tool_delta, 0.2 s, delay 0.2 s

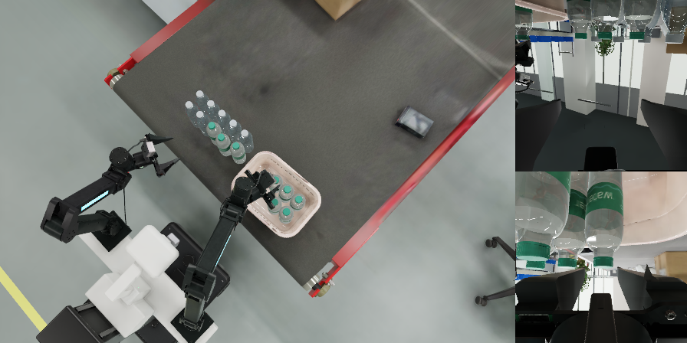R 61 1269 256, 71 51 49, -57 1 82, 44. L -311 1219 369, 94 6 35, -35 1 94, 83. Camera 1488, 0 97 23, 100 0 0

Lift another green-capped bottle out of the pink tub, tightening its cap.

R509505516498500499501 L500500500500500500501
